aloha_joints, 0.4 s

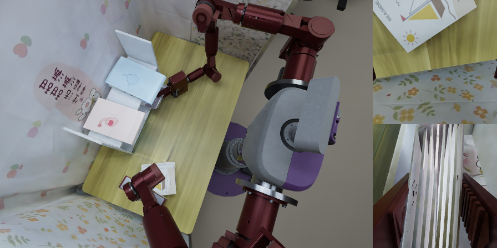R joints -3 93 -74 -98 -49 84 73, 506 -105 98, 60 80 -2, 4 -1 100, 28. L joints 118 -100 68 112 11 45 65, 344 334 210, -5 13 -99, -99 12 7, 92. Camera 243 190 1043, 8 -21 -97, -93 -36 0
[2.061, -1.746, 1.182, 1.954, 0.187, 0.783, 1.131, 1.00, -0.060, 1.619, -1.288, -1.711, -0.848, 1.462, 1.266, 0.31]

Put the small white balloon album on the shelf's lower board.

[2.061, -1.746, 1.182, 1.954, 0.187, 0.783, 1.131, 1.00, -0.063, 1.619, -1.287, -1.701, -0.848, 1.451, 1.278, 0.00]
